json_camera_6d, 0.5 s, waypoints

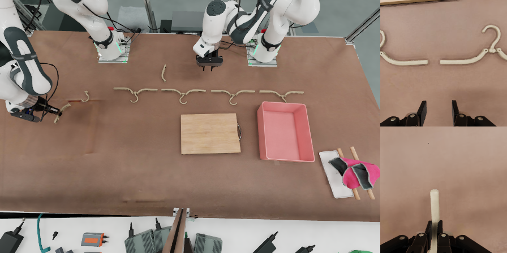R -757 -75 945, 2 30 95, -96 -26 10, 12. L 100 -330 935, 0 32 95, -100 -5 1, 41. Camera 932, 0 -32 -95
{"right": {"position": [-0.757, -0.075, 0.945], "rotation": [-0.281, 0.918, -0.280, -0.960, -0.263, 0.098], "gripper": 0.012}, "left": {"position": [0.100, -0.330, 0.935], "rotation": [-0.047, 0.947, -0.318, -0.999, -0.046, 0.010], "gripper": 0.041}}

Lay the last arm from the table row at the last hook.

{"right": {"position": [-0.753, -0.173, 0.975], "rotation": [-0.829, 0.528, -0.183, -0.559, -0.787, 0.262], "gripper": 0.000}, "left": {"position": [0.100, -0.330, 0.935], "rotation": [-0.047, 0.947, -0.319, -0.999, -0.045, 0.012], "gripper": 0.042}}
